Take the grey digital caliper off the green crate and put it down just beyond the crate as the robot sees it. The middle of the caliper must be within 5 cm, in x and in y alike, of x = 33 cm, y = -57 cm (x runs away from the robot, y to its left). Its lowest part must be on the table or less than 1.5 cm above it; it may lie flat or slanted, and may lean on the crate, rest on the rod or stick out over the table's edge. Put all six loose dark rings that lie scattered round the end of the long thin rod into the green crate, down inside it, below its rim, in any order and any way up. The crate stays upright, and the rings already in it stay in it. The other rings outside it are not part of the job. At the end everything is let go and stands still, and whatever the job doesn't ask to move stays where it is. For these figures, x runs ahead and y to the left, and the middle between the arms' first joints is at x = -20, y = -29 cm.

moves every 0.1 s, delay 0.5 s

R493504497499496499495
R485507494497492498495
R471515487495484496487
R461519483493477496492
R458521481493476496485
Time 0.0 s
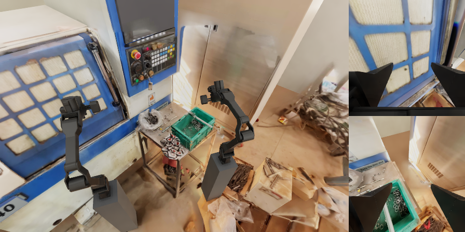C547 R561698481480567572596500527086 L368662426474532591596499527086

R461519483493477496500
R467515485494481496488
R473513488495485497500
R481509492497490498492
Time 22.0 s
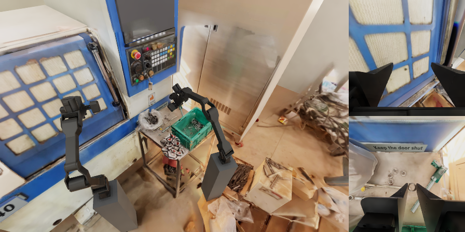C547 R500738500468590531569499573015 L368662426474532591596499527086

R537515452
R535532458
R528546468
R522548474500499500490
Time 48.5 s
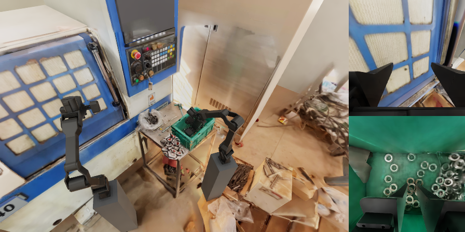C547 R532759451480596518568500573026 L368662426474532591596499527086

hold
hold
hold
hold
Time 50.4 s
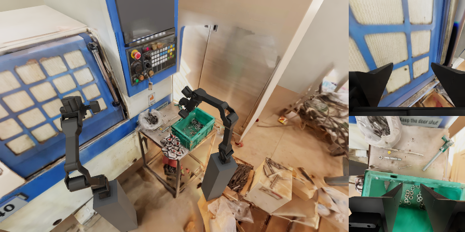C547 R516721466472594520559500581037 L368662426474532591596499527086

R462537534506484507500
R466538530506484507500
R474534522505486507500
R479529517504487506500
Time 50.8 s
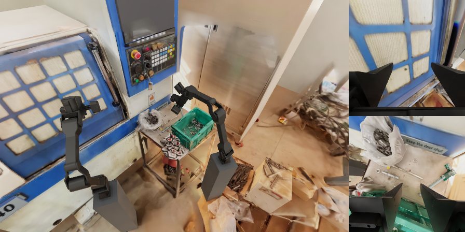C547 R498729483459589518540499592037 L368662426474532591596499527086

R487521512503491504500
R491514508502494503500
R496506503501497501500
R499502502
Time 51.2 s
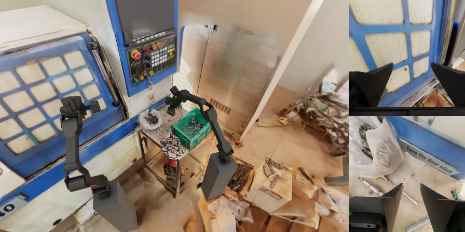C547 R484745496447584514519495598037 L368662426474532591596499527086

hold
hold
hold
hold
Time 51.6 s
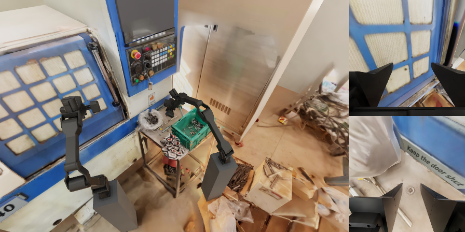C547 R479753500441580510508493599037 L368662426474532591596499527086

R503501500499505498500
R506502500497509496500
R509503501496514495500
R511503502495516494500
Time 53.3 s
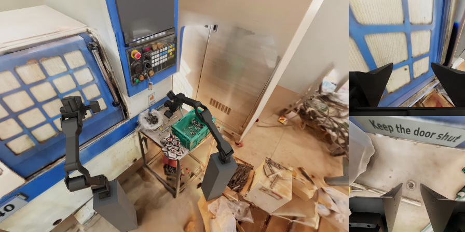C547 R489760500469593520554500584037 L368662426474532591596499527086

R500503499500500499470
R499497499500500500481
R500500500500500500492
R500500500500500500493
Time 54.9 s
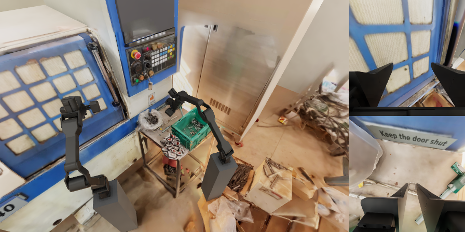C547 R492748497468592522556500583015 L368662426474532591596499527086

R542481459497504497490
R545497456497504497490
R542521459498504498490
R538536464499503499490
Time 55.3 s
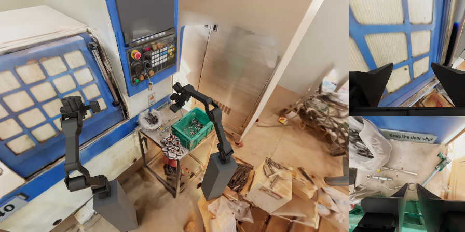C547 R505729485473594521561499579015 L368662426474532591596499527086

R531546471
R525548476500501499490
R517548483
R511547489499501500490
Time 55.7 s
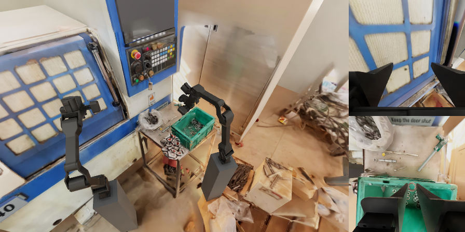C547 R524723466479596519566500575015 L368662426474532591596499527086

R505541495
R502535498
R500525500500500499490
R499518500
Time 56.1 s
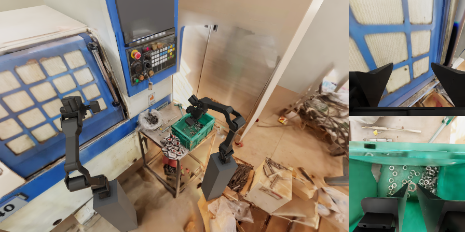C547 R533740457480596519568500574015 L368662426474532591596499527086

R499508500500500499519
R500503500500500500519
R500500500500500500516
hold
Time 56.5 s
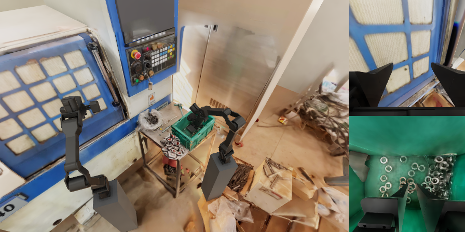C547 R536755455480596518568500573015 L368662426474532591596499527086

hold
hold
hold
hold
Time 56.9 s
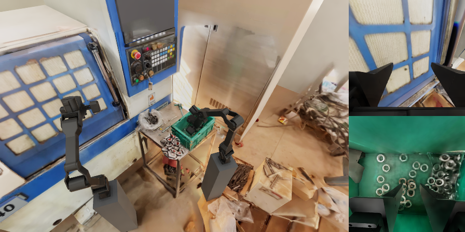C547 R536758455481596518568500573035 L368662426474532591596499527086

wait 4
R500490500
R500481500
R499463501
R500451500
R496441502503500503500
R493439504505500506500
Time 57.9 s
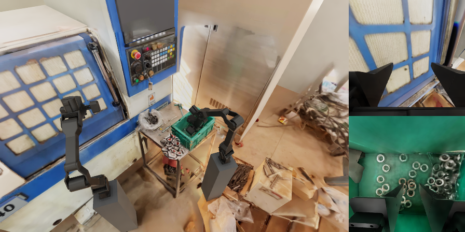C547 R536758455481596518568500574033 L368662426474532591596499527086

R487444507508500510512
R484451508510500511512
R484462507510500511513
R486469506509500510500
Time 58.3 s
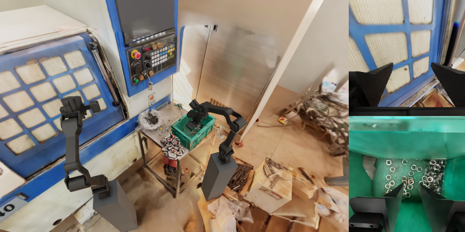C547 R535742455480596519568500574033 L368662426474532591596499527086

R491479505507501507506
R493485504505501506500
R496494502502500503500
hold
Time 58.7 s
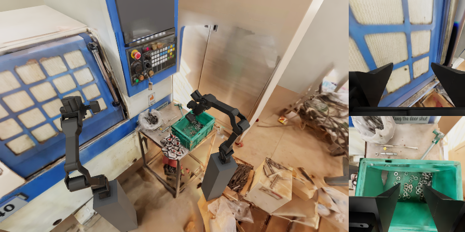C547 R530722458469590530568500573047 L368662426474532591596499527086

hold
hold
hold
hold
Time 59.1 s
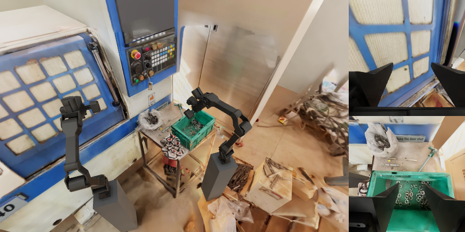C547 R526714460460583538568500573052 L368662426474532591596499527086

hold
hold
hold
hold
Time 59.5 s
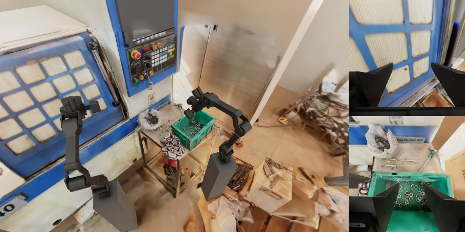C547 R526714460460583538568500573052 L368662426474532591596499527086

hold
hold
hold
hold
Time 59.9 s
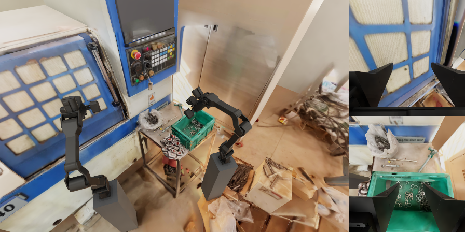C547 R526714460460584538568500573052 L368662426474532591596499527086

done
